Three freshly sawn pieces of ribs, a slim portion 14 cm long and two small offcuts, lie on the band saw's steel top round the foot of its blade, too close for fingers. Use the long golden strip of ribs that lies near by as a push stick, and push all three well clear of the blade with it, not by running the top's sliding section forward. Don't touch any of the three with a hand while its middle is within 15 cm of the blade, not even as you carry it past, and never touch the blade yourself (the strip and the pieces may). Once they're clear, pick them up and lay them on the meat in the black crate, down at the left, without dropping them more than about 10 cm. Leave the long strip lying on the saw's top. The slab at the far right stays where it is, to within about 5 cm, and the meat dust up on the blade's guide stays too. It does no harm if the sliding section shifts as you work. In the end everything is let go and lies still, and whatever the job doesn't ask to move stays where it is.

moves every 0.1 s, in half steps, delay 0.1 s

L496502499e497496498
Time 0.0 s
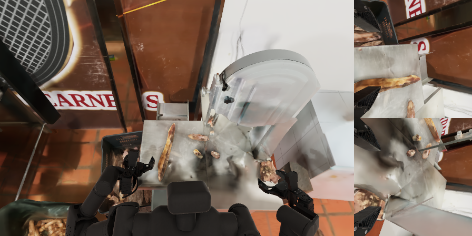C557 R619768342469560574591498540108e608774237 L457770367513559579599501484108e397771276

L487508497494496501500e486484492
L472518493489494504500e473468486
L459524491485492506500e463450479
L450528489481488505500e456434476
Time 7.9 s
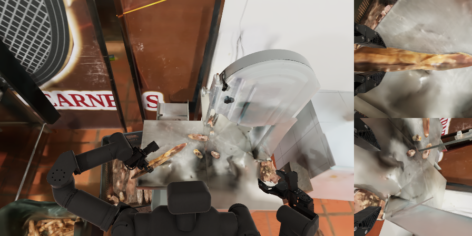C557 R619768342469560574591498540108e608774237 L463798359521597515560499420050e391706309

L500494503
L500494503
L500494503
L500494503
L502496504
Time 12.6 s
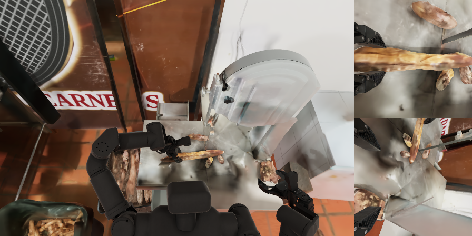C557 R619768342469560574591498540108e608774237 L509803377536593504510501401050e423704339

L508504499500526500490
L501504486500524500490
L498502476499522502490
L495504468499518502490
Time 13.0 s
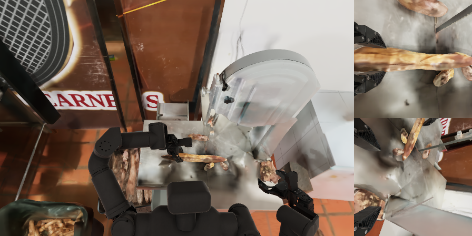C557 R619768342469560574591498540108e608774237 L510803375536593498493501400050e424703339

L492504468500512500490
L490504467497512500490
L492502468499512502490
L486500479499502502490
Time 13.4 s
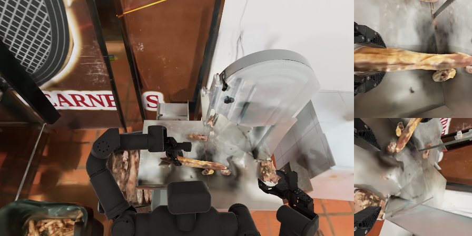C557 R619768342469560574591498540108e608774237 L509803369535593495484501401050e422702338

L480500487499494502490
L473502499500486500490
L469500504502482501490
L466500504500480503490
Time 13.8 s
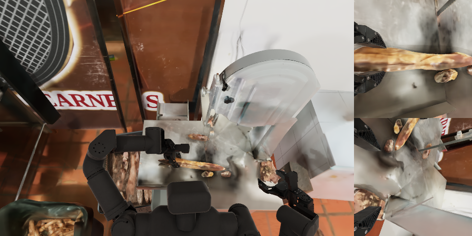C557 R619768342469560574591498540108e608774237 L505803368536593498492501400050e419701335

L469498504500480503490
L469496501500480503490
L470494497499480504490
L472492493499482504490
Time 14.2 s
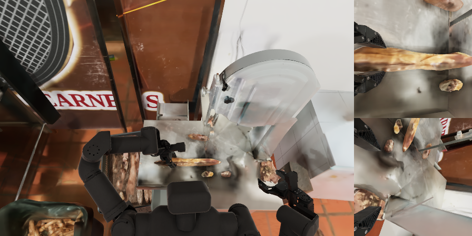C557 R619768342469560574591498540108e608774237 L499802368534594502507500400050e415701333

L471492495500482503490
L471494495500482503490
L472494493499482504490
L472492493499482504490
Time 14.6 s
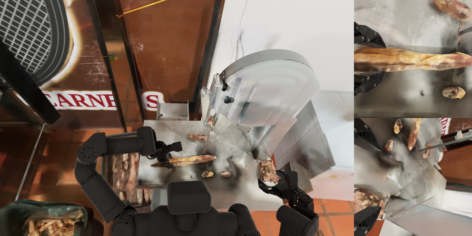C557 R619768342469560574591498540108e608774237 L494801366531595506520500402050e412700330

L472492493499482504490
L482496496500488503490
L482498496500490503490
L479496494500488503490
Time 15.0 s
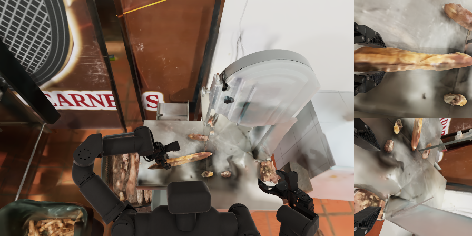C557 R619768342469560574591498540108e608774237 L490799365529595509529500404050e409699328

L478496496500490503490
L481498495499490502490
L482498496498490503490
L482498496499490504490
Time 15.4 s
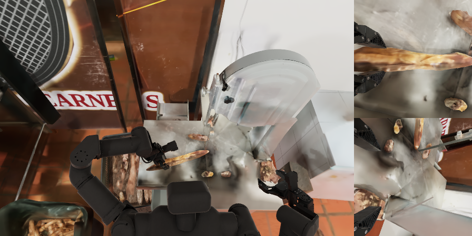C557 R619768342469560574591498540108e608774237 L487798364527596511536500407050e408698326

L484500498500490503490
L484500498499492502490
L485500496499494502490
L485500496500494503490
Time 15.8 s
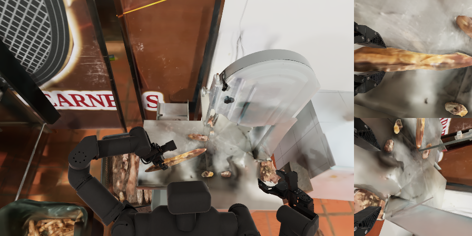C557 R619768342469560574591498540108e608774237 L485797364525596512542500409050e407698325

L487500497499494502490
L488500496499494502490
L488502499499494502490
L491502498
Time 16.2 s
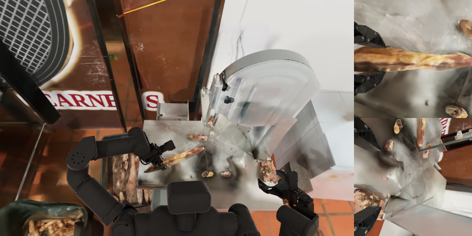C557 R619768342469560574591498540108e608774237 L483797363524596513545500411050e406698324

L490502497499496502490
L488500499499494502490
L488500499
L488502499500496503490
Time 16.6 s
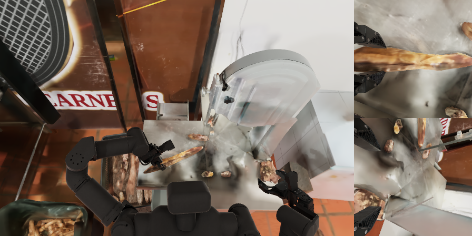C557 R619768342469560574591498540108e608774237 L482797363524596513547500412050e405697323

L490502497500494503490
L491502495
L491502498499496502490
L491500498
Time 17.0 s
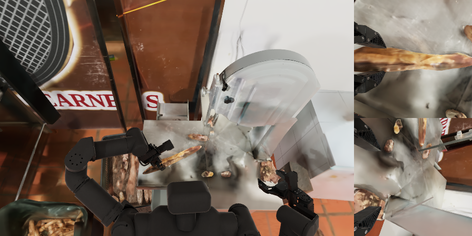C557 R619768342469560574591498540108e608774237 L481796362522596514550501413050e404697323

L488500499499496502490
L491502498
L496502499
L496502499
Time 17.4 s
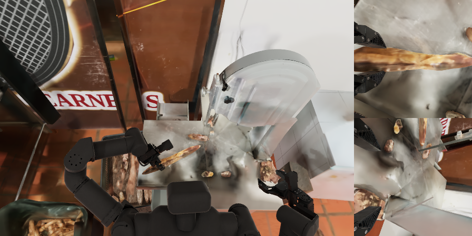C557 R619768342469560574591498540108e608774237 L480796362522597514551500414050e404697323

L496502499
L496502499
L497502500
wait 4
L509504505
L519506512501498498490
L526508515
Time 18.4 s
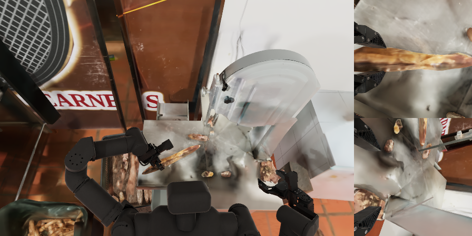C557 R619768342469560574591498540108e608774237 L481797363521597514552501415050e405697324

L526508515501498496490
L526508515
L528506517
L528506517502500497490
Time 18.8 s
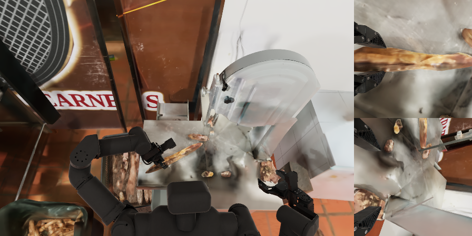C557 R619768342469560574591498540108e608774237 L485799366523596514553500415050e409698327

L528506517
L528506517501498496490
L528506517
L529504512502494497490
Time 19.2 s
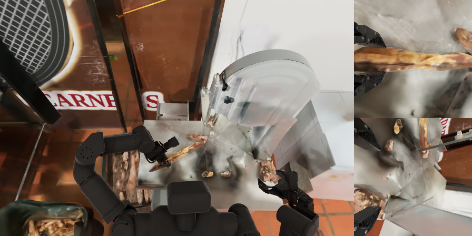C557 R619768342469560574591498540108e608774237 L490800369524596515553500415050e412698330

L531504509502492497490
L532502502500488497490
L531502499501484498490
L531500496501482498490
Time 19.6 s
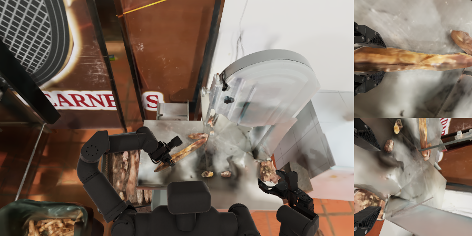C557 R619768342469560574591498540108e608774237 L496801370524595519561500421050e416699333

L531502493501480498490
L529502492501480498490
L529502489501480498490
L529502489500480500490
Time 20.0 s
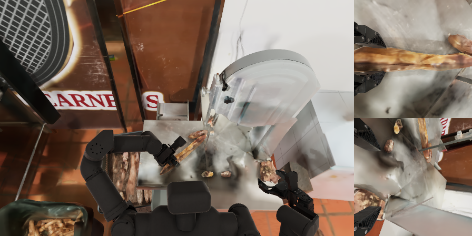C557 R619768342469560574591498540108e608774237 L501801369521595523572501431050e419699335

L529502492498482499490
L528500494501480498490
L528500494501476498490
L526500492498474499490
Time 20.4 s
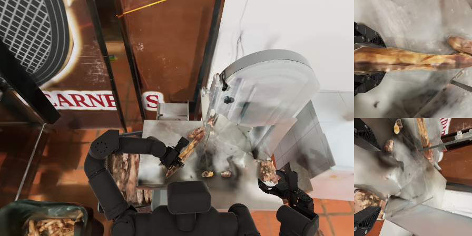C557 R619768342469560574591498540108e608774237 L507801367518595526582500443050e423700337

L522500494500474500490
L520500498500474500490
L518500496500476500490
L514500498500474500490
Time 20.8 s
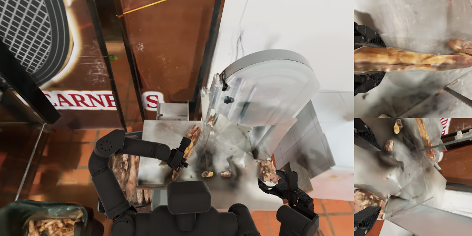C557 R619768342469560574591498540108e608774237 L510801367512595529591501459050e426702340

L515500497501474498490
L515500497501474498490
L512500497498476499490
L510500497498476499490
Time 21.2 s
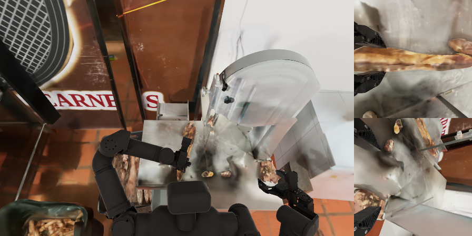C557 R619768342469560574591498540108e608774237 L513801367507595531597500477050e430705342

L507500498500474500490e509536512
L504500498500474500490e507540511
L504502495498474499490
L498502496498474499490
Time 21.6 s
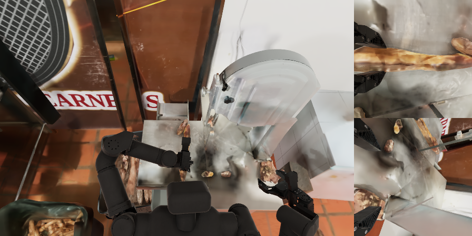C557 R619768342469560574591498540108e608774237 L513801367501595532600501496050e432710343

L496500495498474499490
L495502496500478500490
L497506498503482500490
L501508498503494500490
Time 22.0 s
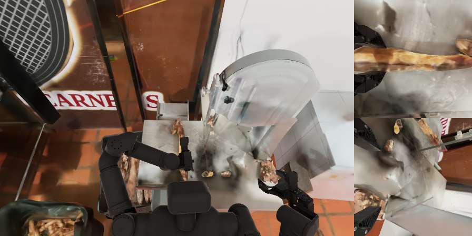C557 R619768342469560574591498540108e608774237 L512802367496595532599500512050e434712345

L504508498502506501490
L506506499502510501490
L507506501503508500490e497508500
L506504502503508500490e497508500
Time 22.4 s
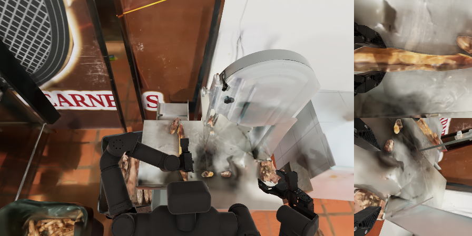C557 R619768342469560574591498540108e608774237 L513803368497594534600501508050e435712345

L506504499501508498490
L504504501501506498490
L503504500
L504504498503504500490
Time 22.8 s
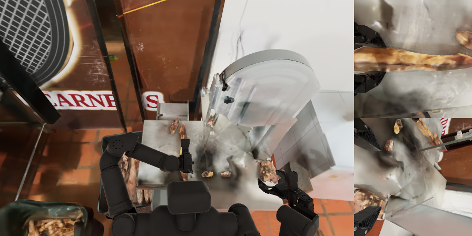C557 R619768342469560574591498540108e608774237 L514804368498594535600501504050e434713345

L506506499503504500490
L506506499503504500490
L506506499503504500490
L506506499503504500490
